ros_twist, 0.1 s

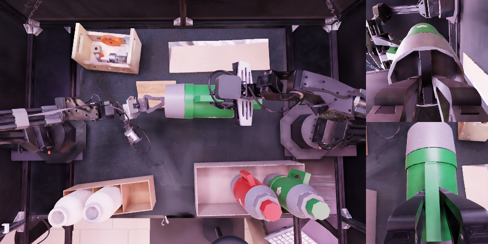R 89 -82 270, 2 67 -74, 100 1 3, 14. L 98 45 203, 9 -100 -2, 15 4 -99, 13. Camera -13 -3 857, 7 0 -100, -2 -100 0

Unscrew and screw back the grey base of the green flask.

right_twist: {linear: {x: 0.000, y: 0.000, z: 0.000}, angular: {x: 0.00, y: 0.00, z: 0.00}}
right_gripper: {position: 0.000}
left_twist: {linear: {x: 0.031, y: -0.001, z: -0.001}, angular: {x: 0.01, y: 0.48, z: 0.06}}
left_gripper: {position: 0.000}
